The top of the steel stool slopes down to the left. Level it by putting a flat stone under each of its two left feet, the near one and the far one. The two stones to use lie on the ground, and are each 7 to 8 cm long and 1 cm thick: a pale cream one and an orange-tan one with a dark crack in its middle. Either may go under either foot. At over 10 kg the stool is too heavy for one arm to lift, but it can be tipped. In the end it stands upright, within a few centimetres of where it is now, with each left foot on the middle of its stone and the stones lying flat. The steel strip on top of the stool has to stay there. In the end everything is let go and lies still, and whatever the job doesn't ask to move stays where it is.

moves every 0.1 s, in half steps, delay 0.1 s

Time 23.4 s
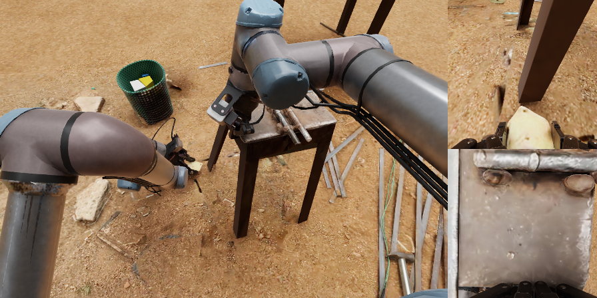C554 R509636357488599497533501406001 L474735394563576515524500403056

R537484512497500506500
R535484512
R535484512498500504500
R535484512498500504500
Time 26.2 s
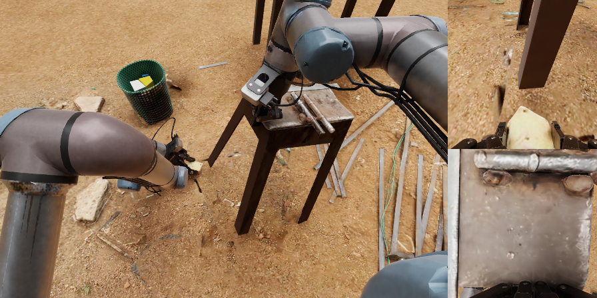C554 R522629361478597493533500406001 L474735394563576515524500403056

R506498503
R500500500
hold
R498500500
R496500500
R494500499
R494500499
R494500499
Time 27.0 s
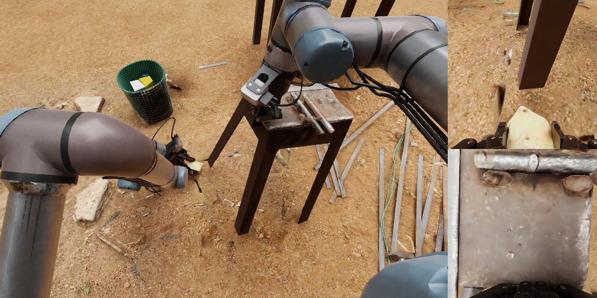C554 R522630361478597493533500406001 L474735394563576515524500403056

R494500499
R494500499
R494498497
R494498497
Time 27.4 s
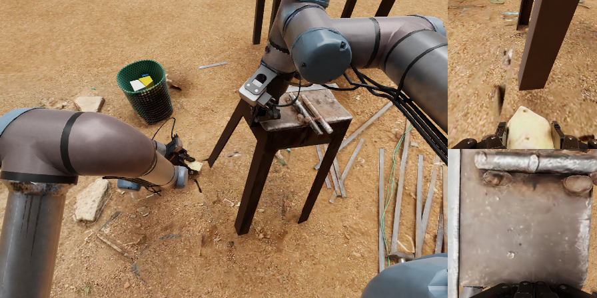C554 R521630361478597493533500406001 L474735394563576515524500403056

R494498497
R494498497
R494498499
R496498500
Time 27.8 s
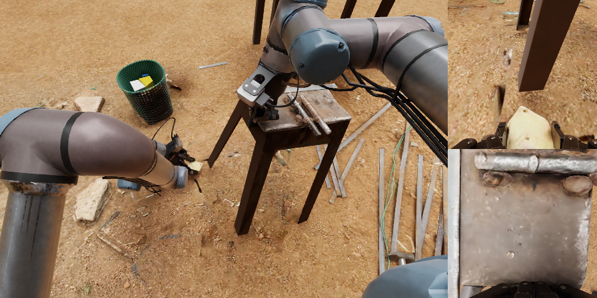C554 R520630360478597492533500406001 L474735394563576515524500403056

hold
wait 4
L510504501
L522508504
L532512505
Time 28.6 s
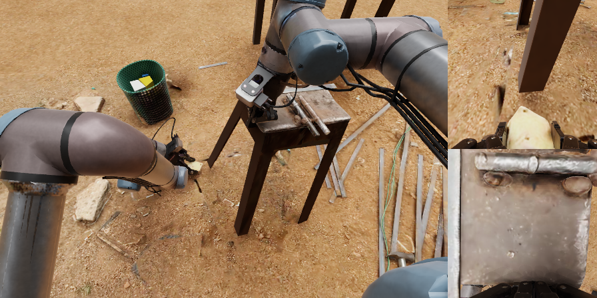C554 R519630360478597492533500406001 L474735394563576515524500403056

L538518506
L539518508
L541518508
L541518508
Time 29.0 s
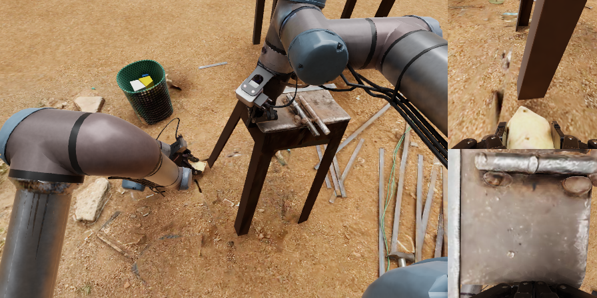C554 R519630360478597492533500406001 L479736395563576515524500403056

L541518508
L541516508
L539514508
L539512508
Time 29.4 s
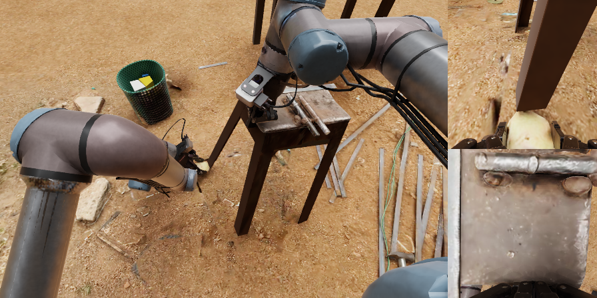C554 R519630360478597492533500406001 L483738396563576515524500403056

L539510508
L539510508
L539508510
L539508510
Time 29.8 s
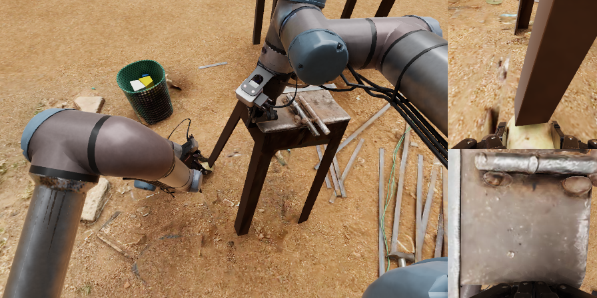C554 R519630360478597492533500406001 L489739397563576515524500403056

L537510510
L529512507
L521514506
L514510503
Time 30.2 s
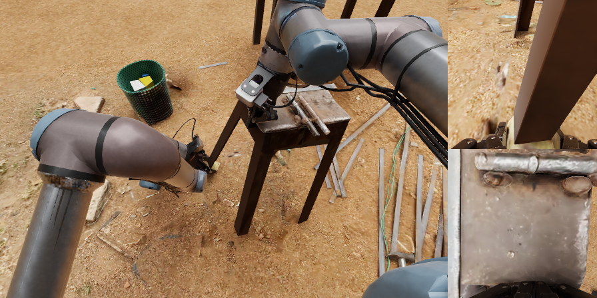C554 R519630360478597492533500406001 L492740398563576515524500403056

L508508503
L504506500500500500521
L502504500500500500521
L500504500500500500521
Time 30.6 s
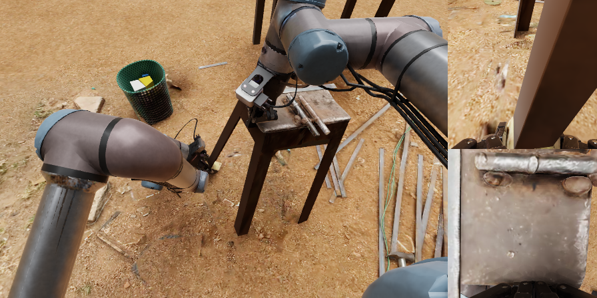C554 R519630360478597492533500406001 L494741398563576515524500403056

L500502500500500500521
L500502500500500500514
hold
hold
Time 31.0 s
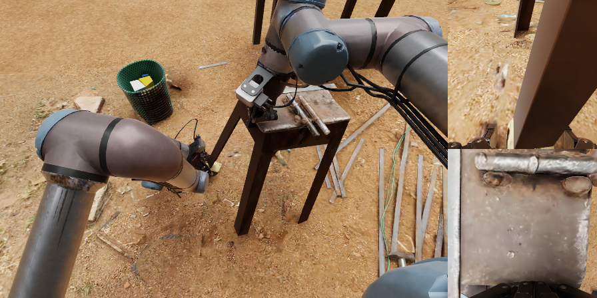C554 R519630360478597492533500406001 L494741398563576515524500403077

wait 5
L484488496
L467476491
L435454485
L409432483
L388416491500500500511
L376406497500500500511
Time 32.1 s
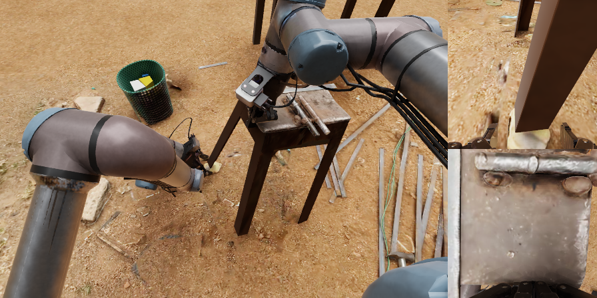C554 R519630360478597492533500406001 L487737397563576515524500403077

L383410504500500500511
L393418509500500500510
L423440508
L449460505
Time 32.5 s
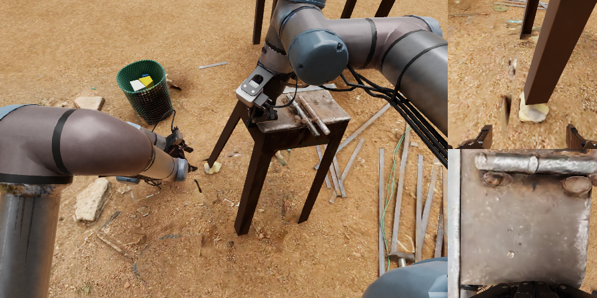C554 R519630360478597492533500406001 L473727397563576515524500403088

L472476503
L486486503
L494492501
L496494502
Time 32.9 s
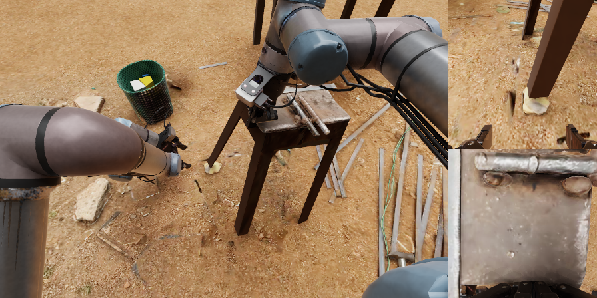C554 R519630360478597492533500406001 L469723398563576515524499403088

L498496502
hold
hold
hold
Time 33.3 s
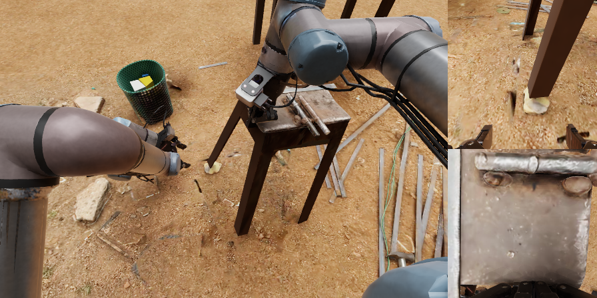C554 R519630360478597492533500406001 L468723398563576515524500403088

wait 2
L433518527497490510500
L298546568491472529500
L300546564491474529500
L254556565489468533500
L317540542489478525500
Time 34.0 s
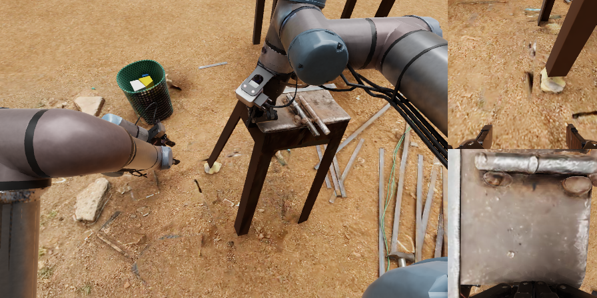C554 R519630360478597492533500406001 L453726404555581518531500405088

L373528525492484517500
L426518513495492510500
L463512504497496506500
L482508500
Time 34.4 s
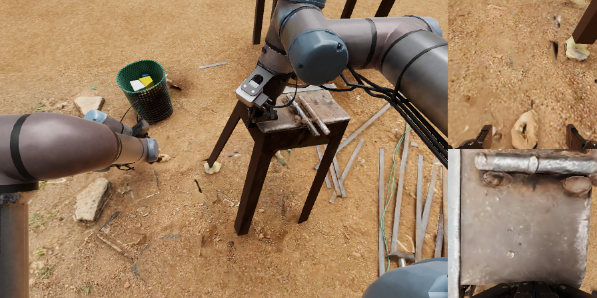C554 R519630360478597492533500406001 L435729408547586520539500408088

L492508499
L496506498
L498504498
hold
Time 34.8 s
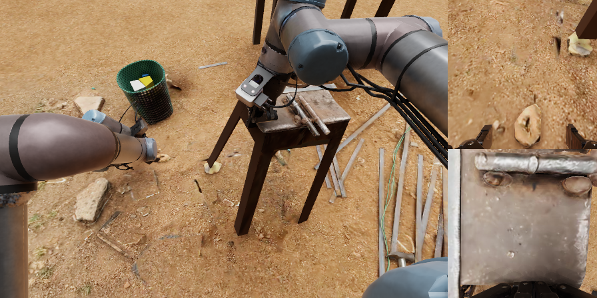C554 R519630360478597492533500406001 L433730408546587519539500408088

hold
hold
hold
L506504501503502492478
L512510503505504486478
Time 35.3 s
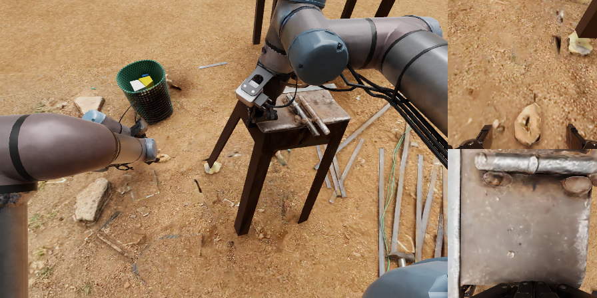C554 R519630360478597492533500406001 L433730408546587519539500408088

L516518506510508479478
L519522510513512473490
L521526512515512469494
L521530512515512469500
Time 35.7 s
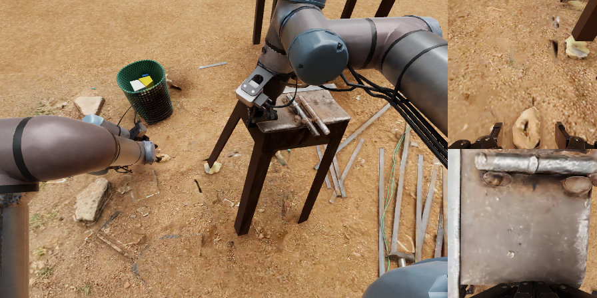C554 R519630360478597492533500406001 L435732408554581521536500407066

L519528510513510471500
L515528510510510477500
L511526507508508483500
L507526507505506486500
